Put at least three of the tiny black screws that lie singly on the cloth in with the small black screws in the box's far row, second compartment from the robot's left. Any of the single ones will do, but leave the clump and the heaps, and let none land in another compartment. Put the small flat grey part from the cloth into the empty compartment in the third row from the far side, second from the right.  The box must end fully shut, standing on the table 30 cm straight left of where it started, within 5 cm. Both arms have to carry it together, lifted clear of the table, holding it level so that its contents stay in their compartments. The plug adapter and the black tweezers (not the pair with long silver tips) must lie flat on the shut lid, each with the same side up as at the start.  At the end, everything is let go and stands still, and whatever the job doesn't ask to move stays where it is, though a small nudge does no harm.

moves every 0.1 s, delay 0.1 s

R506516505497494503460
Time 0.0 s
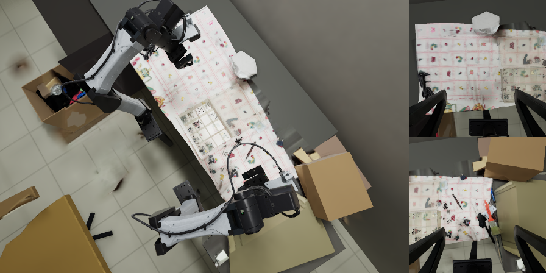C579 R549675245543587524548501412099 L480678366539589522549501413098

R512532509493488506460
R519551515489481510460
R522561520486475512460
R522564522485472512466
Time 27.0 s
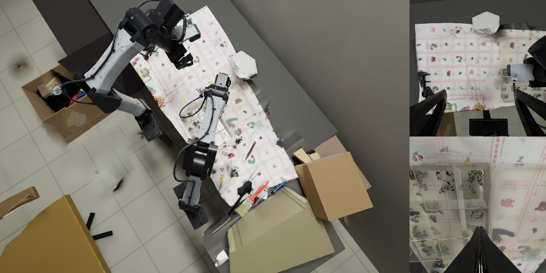C579 R510738325500600504585498552002 L480678366539589522549501413098

R494527492494501502500
R494524492494500502500
R495522492494500501500
R494522492495500501500
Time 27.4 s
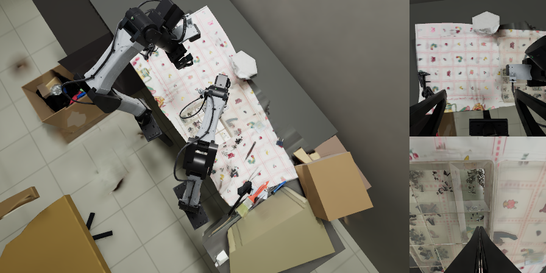C579 R510739325500600503586498552002 L480678366539589522549501413098

R494522492495500501500
R494521492494500501500
R495515495495500501500
R496510497
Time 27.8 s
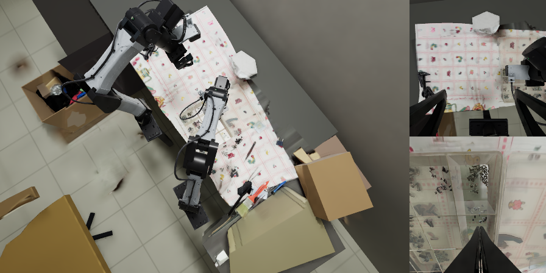C579 R510744324499600500586501552002 L480678366539589522549501413098

R497504498
R498501499
hold
hold
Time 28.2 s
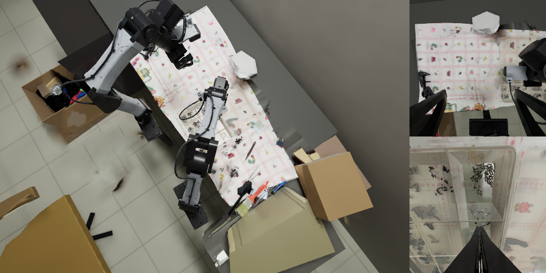C579 R509745323499600499586502552002 L480678366539589522549501413098

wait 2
R500499500500500500514
R500498500500500500510
R501490500
R501482501
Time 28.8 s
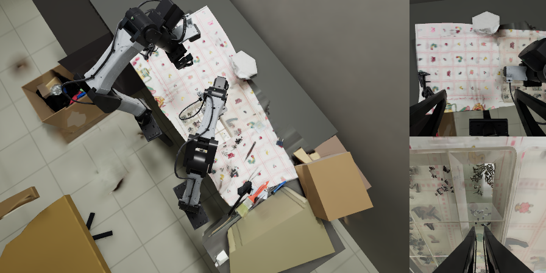C579 R508745322498600497586503552013 L480678366539589522549501413098

R501469503
R502457508504500499500
R506461503506505499500
R509468496507509498500
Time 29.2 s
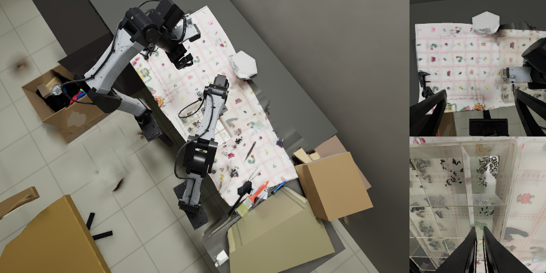C579 R508738321498600494586505550013 L480678366539589522549501413098

R517474473506520498500
R524477454506529498500
R532479443506537498500
R534482440505541498500
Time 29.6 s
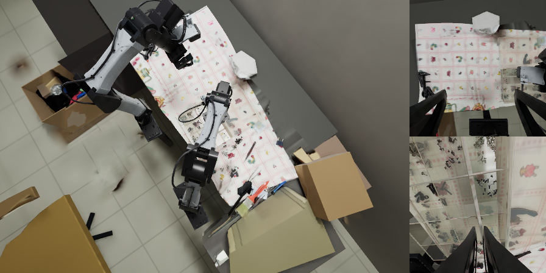C579 R513736307498600495595504530013 L480678366539589522549501413098

R531486440504541498500
R530490441504541498500
R526503451504535498500
R522516460504529497500
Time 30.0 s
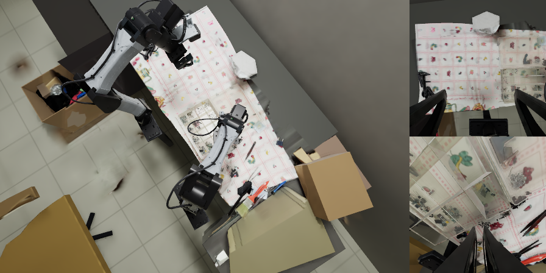C579 R521736287497600496599503489013 L480678366539589522549501413098

R512526478503518498500
R505529490502510499500
R503522500503505499500
R502519501502504500500
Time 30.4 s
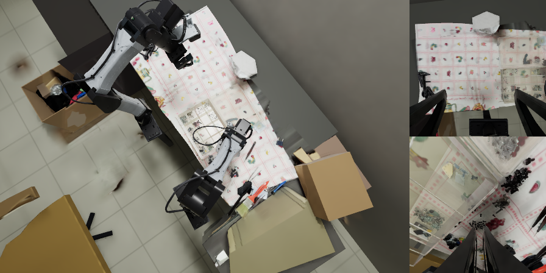C579 R524746282499600499597501475013 L480678366539589522549501413098

R501513500
R501508500
R502503501
R503501501
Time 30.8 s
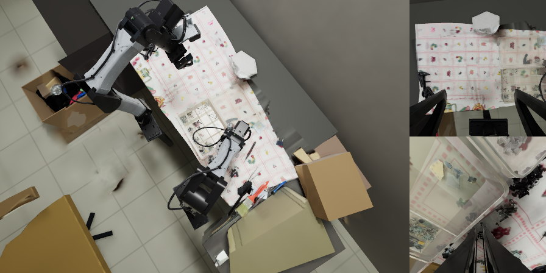C579 R523750282498600498596501474013 L480678366539589522549501413098

R503499501
R503499501
R503499501
R503499501
R502499501
hold
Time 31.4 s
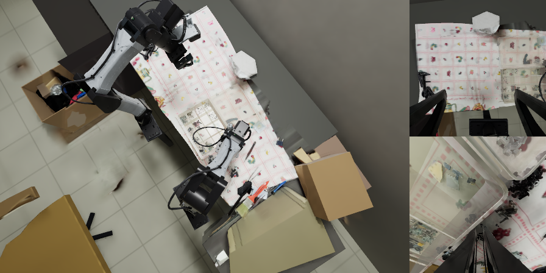C579 R524750282499600499596501473013 L480678366539589522549501413098

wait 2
R502503501500500500495
R502506502500500500495
R502506501500500500495
R500504499499500500495
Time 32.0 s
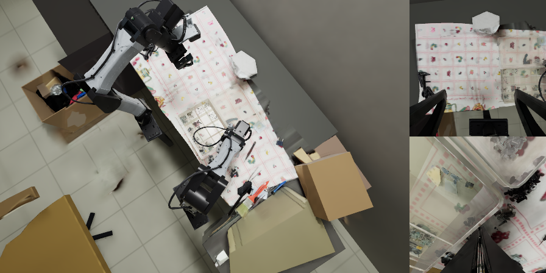C579 R525751283499600500596501473003 L480678366539589522549501413098

R499502499
R499502499
R499502499
R499502499499499501508
R499493499
R499484499
R500472501
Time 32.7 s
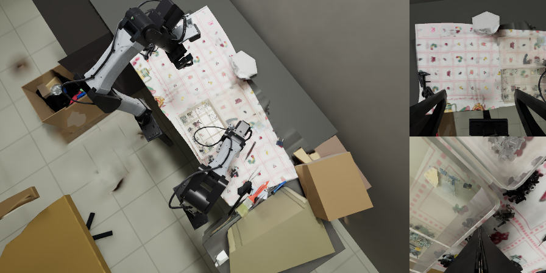C579 R523751281497600497596502472002 L480678366539589522549501413098

R505459507503499498500
R508456512506499496500
R509459513507499495500
R507470511506499496500
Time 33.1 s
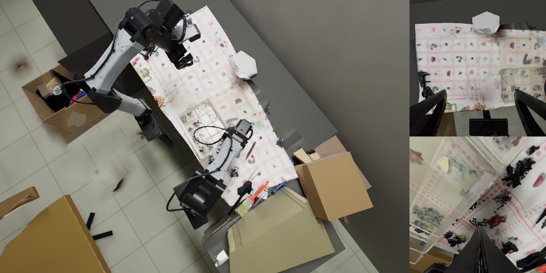C579 R523742281496600496596502472002 L480678366539589522549501413098

R506478509505499497500
R505482507504499497500
R505483507504499497500
R505484508504499497500
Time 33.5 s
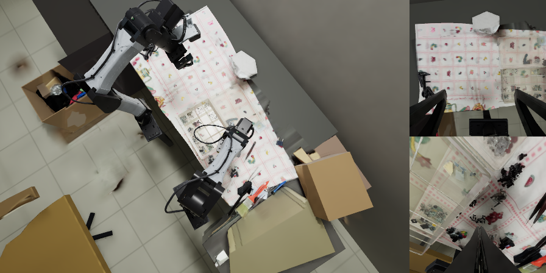C579 R523741281496600496596503472002 L480678366539589522549501413098

R505484508504499497500
R505484508504499497500
R505485507504499497500
R504488506504499497500
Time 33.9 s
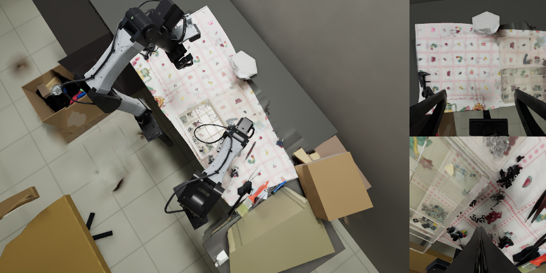C579 R524738282498600499596502473002 L480678366539589522549501413098

R502492504502499498500
R501497502
hold
hold
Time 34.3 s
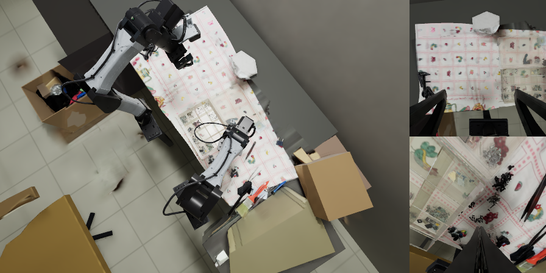C579 R525737283499600500596501473002 L480678366539589522549501413098

hold
R508491508500504500500
R516482516500509500500
R521486543500519500500
R520499561499529501500
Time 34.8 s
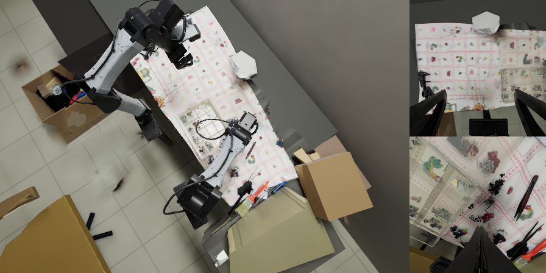C579 R531729292501600503593500464002 L480678366539589522549501413098

R502510571498536503500
R480512575497538503500
R456511567498540502500
R443512559498543502500
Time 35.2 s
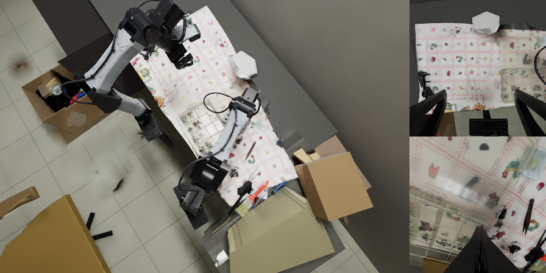C579 R526730314500600502580501440002 L480678366539589522549501413098

R444517534497539502500
R452523518497534502500
R473533504497525502500
R487544497496517502500
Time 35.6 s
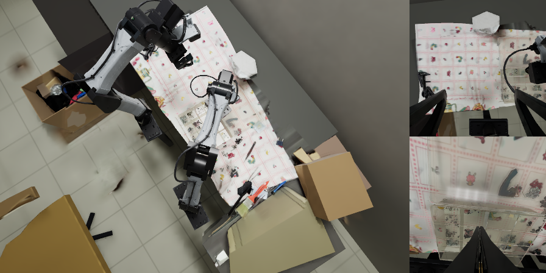C579 R510733325500600504557504418002 L480678366539589522549501413098

R494543492494510502500
R495537491494505502500
R495532492494503501500
R495530491494502502500
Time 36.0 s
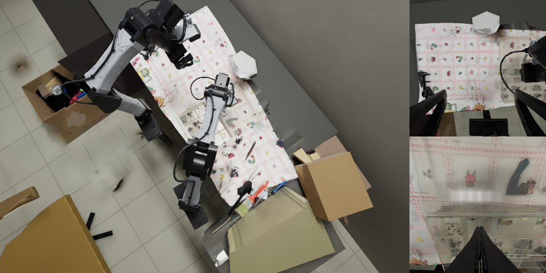C579 R510738325500600505553504415002 L480678366539589522549501413098

R495527492494502502500
R495525492494501501500
R495524492494501501500
R495523492494501501500
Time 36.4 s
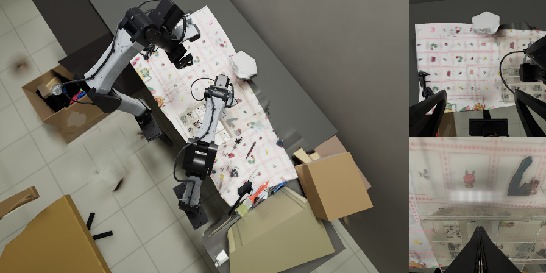C579 R510739325500600505552504415002 L480678366539589522549501413098

R495522492494501502500
R495522492494501502500
R495519493495501501500
R496510496497501501500
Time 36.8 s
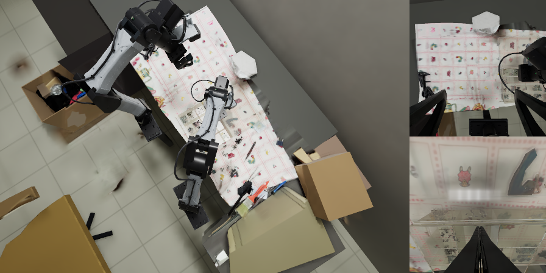C579 R509744323498600500552501414002 L480678366539589522549501413098

R498503499
hold
hold
hold
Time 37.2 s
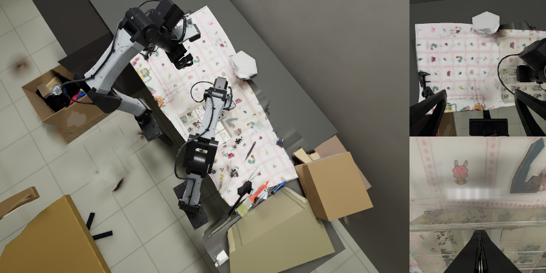C579 R508745323498600499551500414002 L480678366539589522549501413098

R500499500500500500514
R500497500500500500514
R500489500500500500508
R500481501
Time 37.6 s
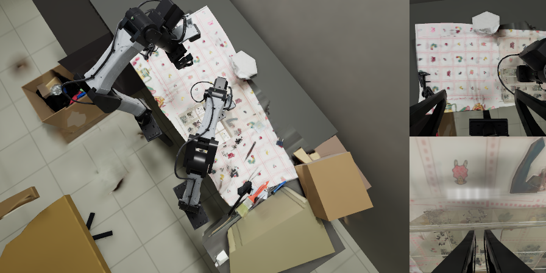C579 R508745322498600498551500414015 L480678366539589522549501413098

R501468504
R502457508504499499500
R507462502505500498500
R511470494506500498500
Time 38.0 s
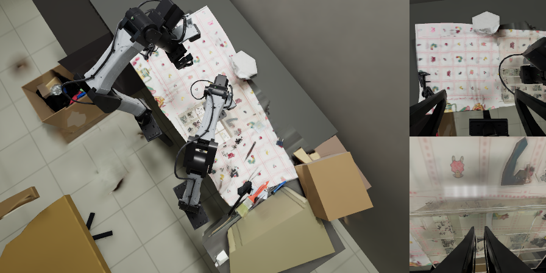C579 R508738321497600496551498414015 L480678366539589522549501413098

R520477470505500498500
R529478450505501498500
R539480440505501498500
R540483438505501498500
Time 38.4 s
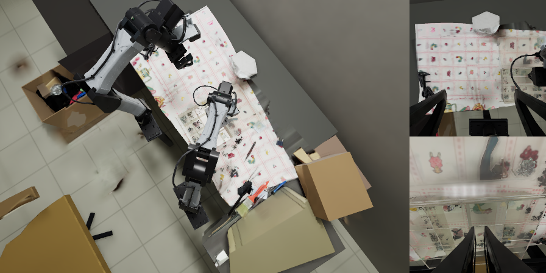C579 R514736307497600496548498412015 L480678366539589522549501413098

R537488437504499498500
R535491437504498498500
R530504447504497498500
R525516457504496497500
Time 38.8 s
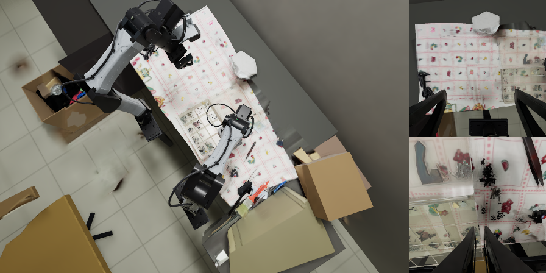C579 R526736287497600498544500410015 L480678366539589522549501413098

R513527475502495498500
R505530487501495499500
R503523497501496499500
R501521496
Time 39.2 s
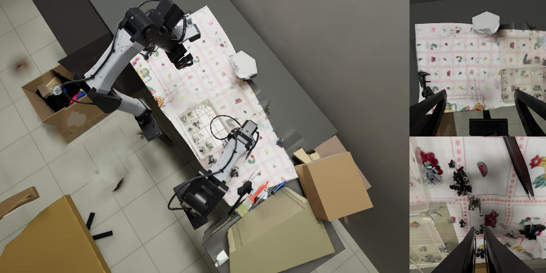C579 R528746282498600501547501412015 L480678366539589522549501413098

R501515496
R501509496
R502504498
R502502498
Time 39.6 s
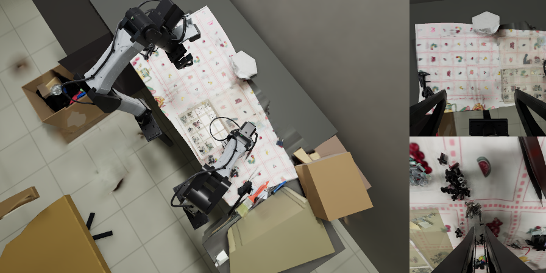C579 R528750282498600500547501412015 L480678366539589522549501413098

R502501497
R502501497
R502501497
R502500498
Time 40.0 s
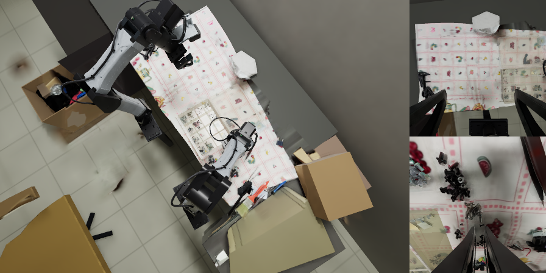C579 R528750281498600500548501412015 L480678366539589522549501413098

R502499498
R502499499
R502499499
R501498500
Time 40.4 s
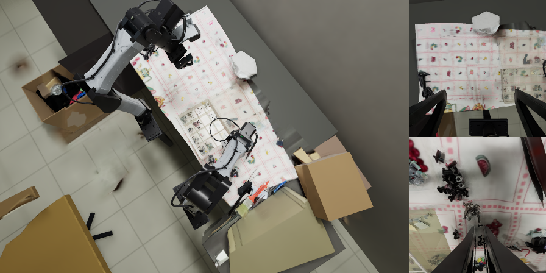C579 R528751281497600499548501412015 L480678366539589522549501413098

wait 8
R502501501501499499495
R504503503501498499495
R504504502500498499495
R503504501500499500495
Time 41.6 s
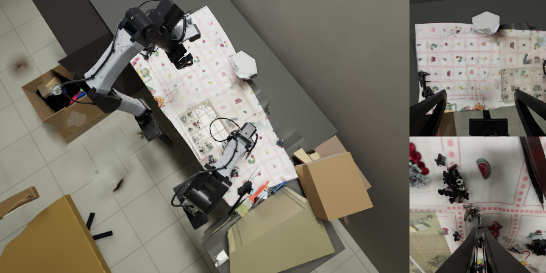C579 R529751282498600501549501413010 L480678366539589522549501413098

R502504500499499500495
R501504499499499500495
R501504499
R501504499
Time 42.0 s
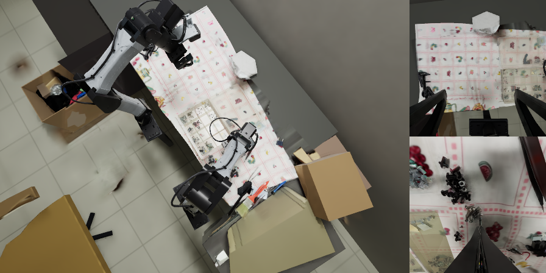C579 R529750282499600502550502413001 L480678366539589522549501413098

R501496498
R501487498
R502474500
R506461505501500498508
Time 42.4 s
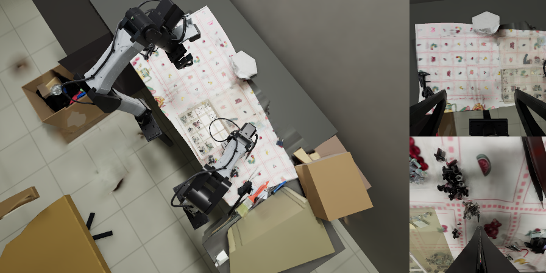C579 R527750279495600497550500413001 L480678366539589522549501413098

R510458510504500496500
R511461511505500495500
R508472508504500496500
R507480507504500497500
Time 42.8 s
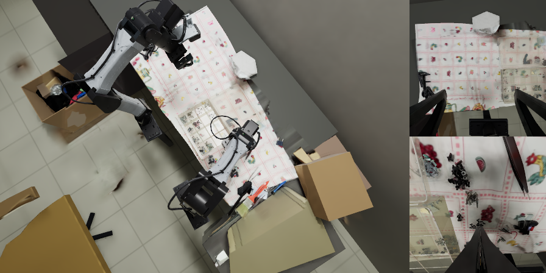C579 R528741280496600498550500413000 L480678366539589522549501413098

R507485506503500497500
R507486506503500497500
R506486507503500497500
R506486507503500497500
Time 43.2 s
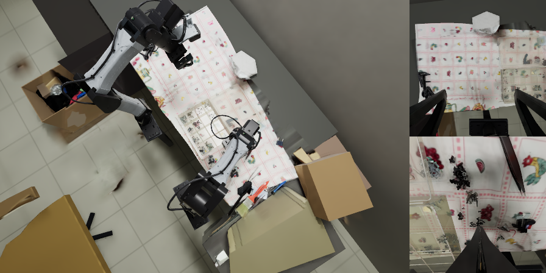C579 R528740280496600498550500413000 L480678366539589522549501413098

R506487507503500497500
R505489505503500497500
R503493502
R501497501
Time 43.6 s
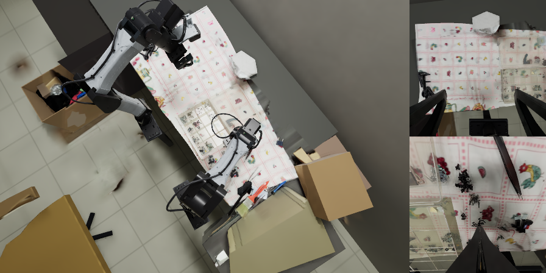C579 R529737282498600500550501413000 L480678366539589522549501413098

hold
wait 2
R500501500500489500514
R499502499500478500511
R499504498500458500505
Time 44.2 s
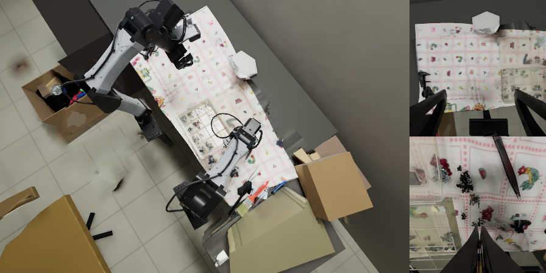C579 R530737282499600501560501420012 L480678366539589522549501413098

R498507498500443499500
R497511496499430499500
R496515494499422500500
R493520491497420500500
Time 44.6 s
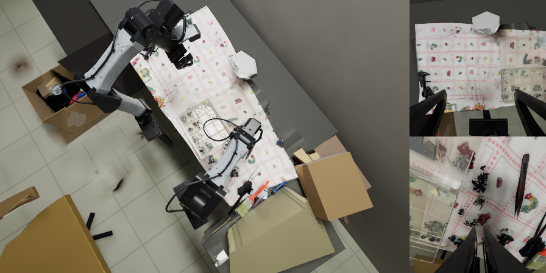C579 R530738282500600502596500473012 L480678366539589522549501413098

R492522490497419501500
R492524490497429501500
R492525491497439501500
R492526491497459502500
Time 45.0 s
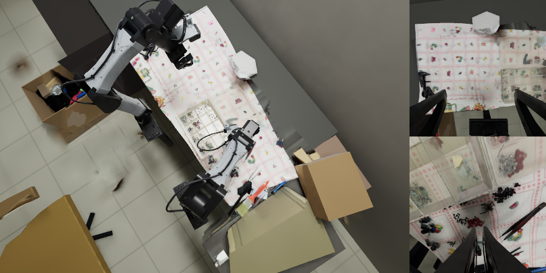C579 R530742282501600502592498539012 L480678366539589522549501413098

R492527491497476503500
R492526491496488504500
R491525491496494505500
R491524490495497505500
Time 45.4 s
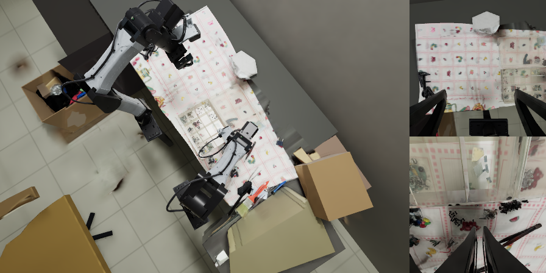C579 R531745282502600504586496552012 L480678366539589522549501413098

R491522490495499505500
R491520490496500505500
R491519491496500505500
R490519490496500505500
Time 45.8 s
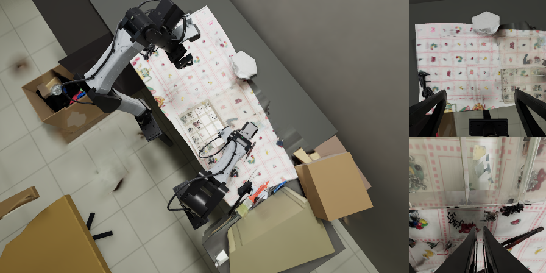C579 R531746282502600503585496552012 L480678366539589522549501413098

R490518491496500505500
R490518490496500505500
R492514493496500504500
R496507496
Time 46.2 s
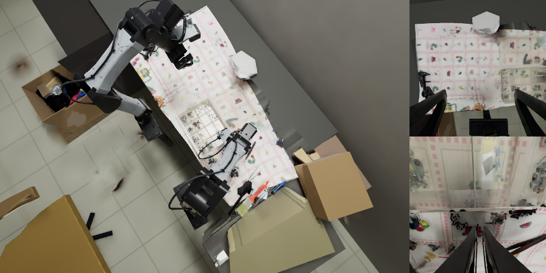C579 R529749280500600500585501552012 L480678366539589522549501413098

R499503499
hold
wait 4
R500503500
R501507501
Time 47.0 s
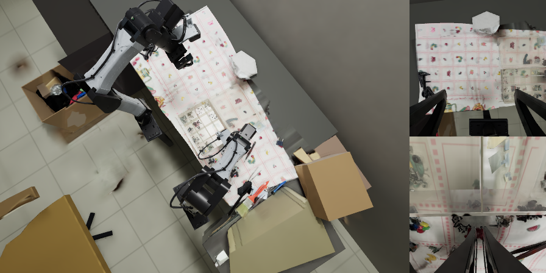C579 R529751280499600499585501552012 L480678366539589522549501413098

R500506500
R499503500
R499503499
R499503499
R499503499
R499503499
R499503499
R499503499
R499502499500500501495
R499502499500500501495
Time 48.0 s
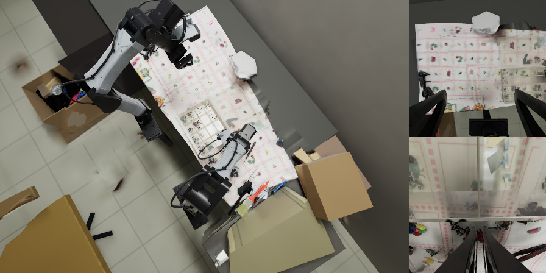C579 R529751280500600500585500552007 L480678366539589522549501413098

R498502499500499501495
R497502498499499501495
R497502498
R497502498
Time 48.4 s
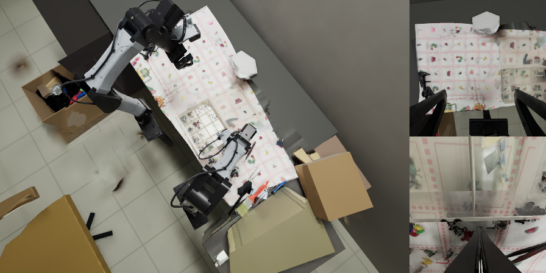C579 R530751280500600500585500552003 L480678366539589522549501413098

R498502499
R498502499500500501508
R498493499
R497484498
R498471500
R504459506503500498500
R510453515507500495500
R513453518509500493500
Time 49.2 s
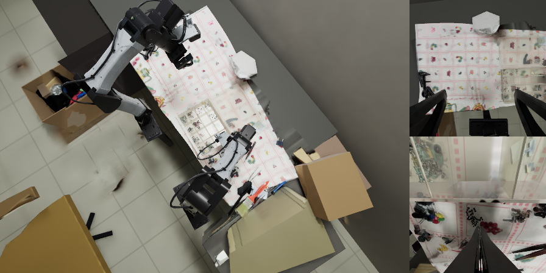C579 R527746276494600493585509552003 L480678366539589522549501413098

R511464515508500494500
R509473513507500495500
R508478512507500495500
R508479512507500495500
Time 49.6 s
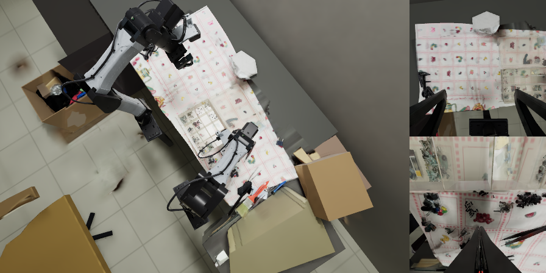C579 R527742277495600494585507552003 L480678366539589522549501413098

R508479512507500495500
R508479512507500495500
R507482510505500496500
R503490506503500498500
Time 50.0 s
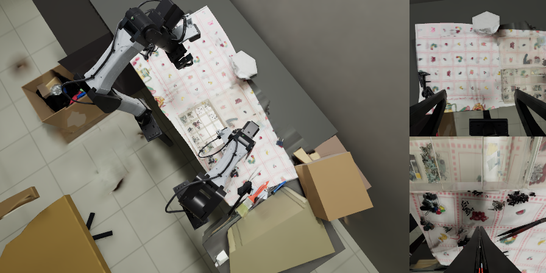C579 R529737280499600499585501552003 L480678366539589522549501413098

R501497502
hold
hold
R505491511500509501500
R511482522500518501500
